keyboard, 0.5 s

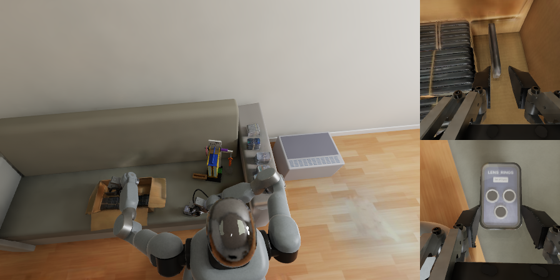R -154 1471 416, -49 86 14, 25 -1 97, 51. L -710 1458 549, -61 79 7, 7 -2 100, 25. Camera 1534, -2 83 56, 100 3 0

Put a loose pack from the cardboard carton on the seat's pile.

R> a3 f21 x41 L> a16 f22 w1 x2
